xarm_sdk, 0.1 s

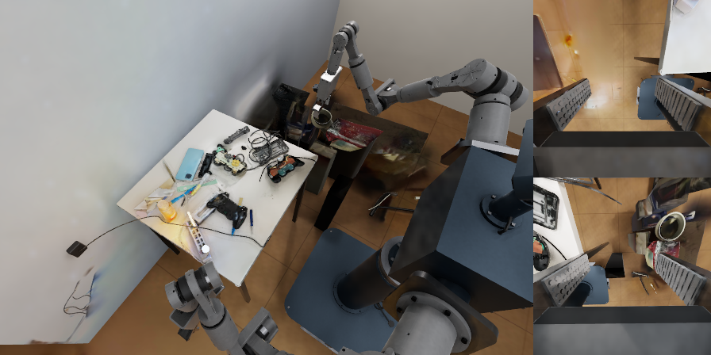R 468 -424 132, 3 -2 -100, -1 -100 2, 81. L 381 439 132, 0 1 -100, 0 -100 -1, 81. Camera 204 408 989, 28 -43 -86, -84 -55 0
right.set_servo_cartesian([468.3, -424.2, 132.1, 179.0, -2.0, -0.6])
right.set_gripper_position(850)
left.set_servo_cartesian([381.0, 439.2, 132.2, -179.7, -0.2, -0.2])
left.set_gripper_position(850)

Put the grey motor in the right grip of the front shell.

right.set_servo_cartesian([469.3, -417.9, 131.9, 179.0, -1.9, -1.1])
right.set_gripper_position(452)
